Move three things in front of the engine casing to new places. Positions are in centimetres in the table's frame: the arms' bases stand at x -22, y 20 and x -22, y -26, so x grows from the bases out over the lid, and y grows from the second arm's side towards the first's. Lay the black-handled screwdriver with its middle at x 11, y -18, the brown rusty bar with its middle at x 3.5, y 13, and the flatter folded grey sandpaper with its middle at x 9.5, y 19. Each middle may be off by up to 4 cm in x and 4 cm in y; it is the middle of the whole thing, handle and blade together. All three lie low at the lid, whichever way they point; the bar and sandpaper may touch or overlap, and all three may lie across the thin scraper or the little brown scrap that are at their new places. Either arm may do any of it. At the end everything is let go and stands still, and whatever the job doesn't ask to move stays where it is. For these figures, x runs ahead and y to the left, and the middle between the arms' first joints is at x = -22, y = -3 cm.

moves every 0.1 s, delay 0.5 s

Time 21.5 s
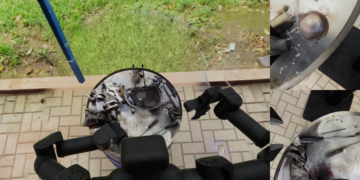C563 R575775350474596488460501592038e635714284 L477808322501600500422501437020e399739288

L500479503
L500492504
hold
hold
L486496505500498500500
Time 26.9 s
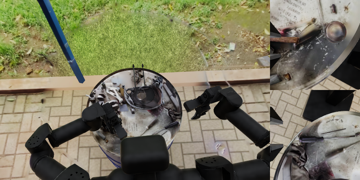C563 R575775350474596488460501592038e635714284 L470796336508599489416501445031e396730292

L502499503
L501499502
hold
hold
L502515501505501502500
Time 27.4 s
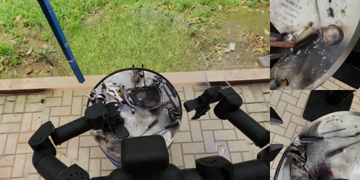C563 R575775350474596488460501592038e635714284 L473796336508599488415500447031e398731295

L502528502509501504500
L502523495504501503500
L502515495503501502500
L501513500505500503500
L501511497
L502507497
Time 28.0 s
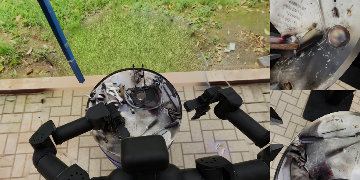C563 R575775350474596488460501592038e635714284 L474800338505600494415501447031e399730296

L501503500500500500494
L500502500500500500494
L500501500500500500487
L500501500500500500487
L500500500500500500487
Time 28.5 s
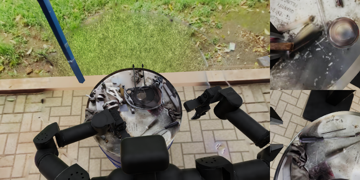C563 R575775350474596488460501592038e635714284 L474807337501600500415501448031e401734295

L500500500500500500490
L500500500500500500491
L500500500500500500495
L500500500500500500495
L500495499499500499495
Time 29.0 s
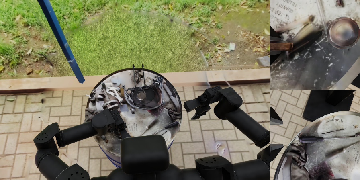C563 R575775350474596488460501592038e635714284 L474808337501600500415501448016e401734295

L500490499499500499504
L500479501499500499500
L500470503498500499500
L499478504
L499491504
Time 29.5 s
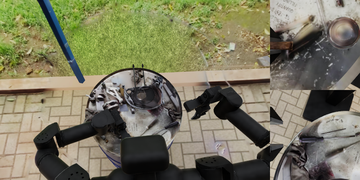C563 R575775350474596488460501592038e635714284 L474807337501600499415501448015e401734295

L499498501
hold
hold
hold
L494496488
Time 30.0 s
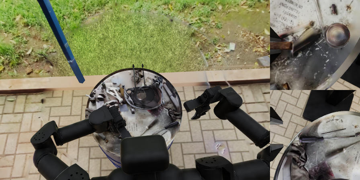C563 R575775350474596488460501592038e635714284 L474799337502600497414500448015e399731295

L488493474
L490496477
L489499475
L487501470
L489503474
L492509480
L493513482
L493514482
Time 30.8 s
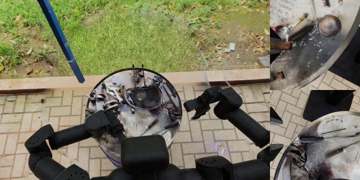C563 R575775350474596488460501592038e635714284 L471796329503600497415501448015e395730290

L495511486
L498511492501499500500
L499511496502500501500
L500510497
L501509498501500500500
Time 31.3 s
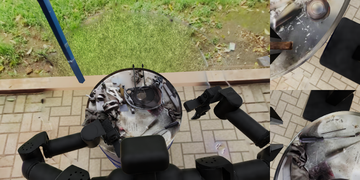C563 R575775350474596488460501592038e635714284 L467799319502600497414501448015e390729283

L501508499
L501506497
L501506499
L501507499
L501506499
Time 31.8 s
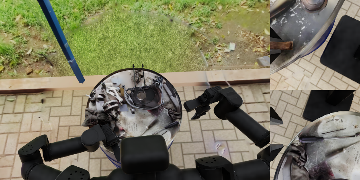C563 R575775350474596488460501592038e635714284 L466804316501600500415501448015e389730281

L501504498
L501502499
L501501499
hold
hold
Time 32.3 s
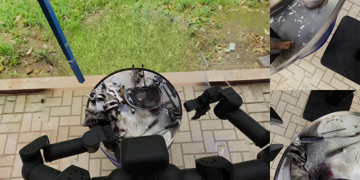C563 R575775350474596488460501592038e635714284 L466807316502600500415502447015e389731280

hold
hold
hold
L500501499500500501514
L500501499500500501512
L500500500500500500508
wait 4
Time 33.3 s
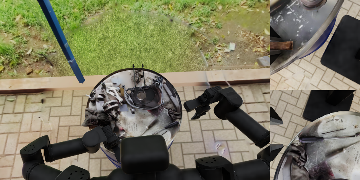C563 R575775350474596488460501592038e635714284 L466807316501600500415501448021e390731281

L500488500498500499500
L500476499495500497500
L485464504493500496500
L468458506492500495500
L459456510493499495500
L458457510493498495500
L458457510492498495500
L457458510492499496500
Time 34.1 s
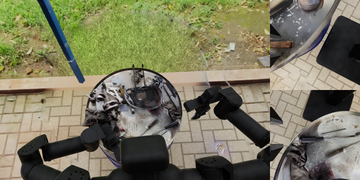C563 R575775350474596488460501592038e635714284 L465800314506599491414500449025e387726278

L474476509497499498500
L492493507
hold
hold
hold
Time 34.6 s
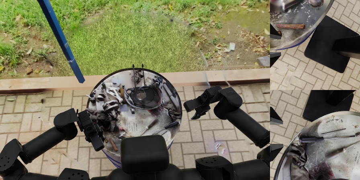C563 R575775350474596488460501592038e635714284 L447780314516596475414501449025e380713270

hold
hold
hold
hold
hold
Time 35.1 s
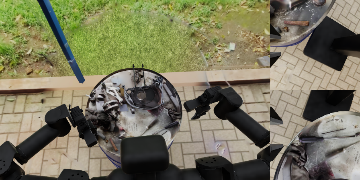C563 R575775350474596488460501592038e635714284 L442776316517595474415501448025e379711267

hold
hold
hold
hold
hold
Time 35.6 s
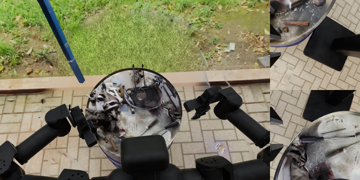C563 R575775350474596488460501592038e635714284 L443776316517595474415501448025e379711268

done
